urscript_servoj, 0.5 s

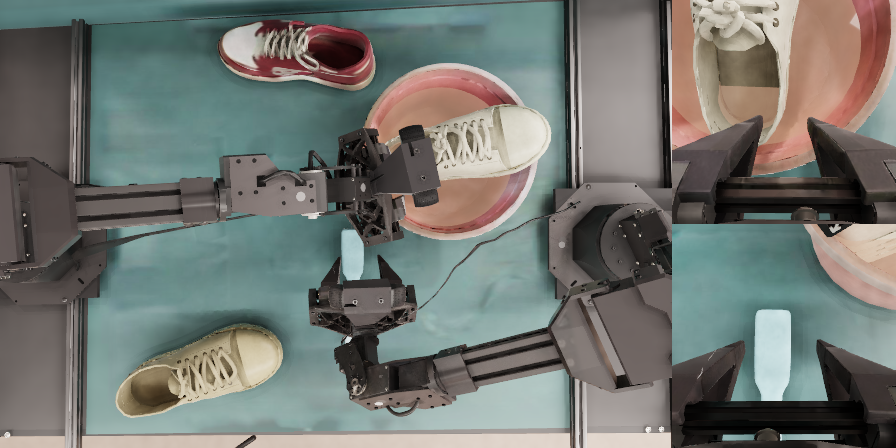R joints 24 30 2 -44 83 128, -31 -49 83, 75 3 -66, 4 -100 0, 56. L joints 6 23 -5 8 37 -12, 86 -100 128, 13 -56 -82, -97 -24 1, 33. Camera 4 -9 854, 3 0 -100, 0 -100 0
servoj([0.4157, 0.5267, 0.0353, -0.7711, 1.4506, 2.2276]) # right
rq_move(51) # right
servoj([0.1106, 0.4054, -0.0869, 0.1341, 0.6396, -0.2031]) # left
rq_move(133) # left

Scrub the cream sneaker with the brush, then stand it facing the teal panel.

servoj([0.3831, 0.5560, 0.0005, -0.7657, 1.4654, 2.2239]) # right
rq_move(50) # right
servoj([0.1457, 0.3897, -0.0604, 0.0275, 0.5674, -0.0150]) # left
rq_move(136) # left
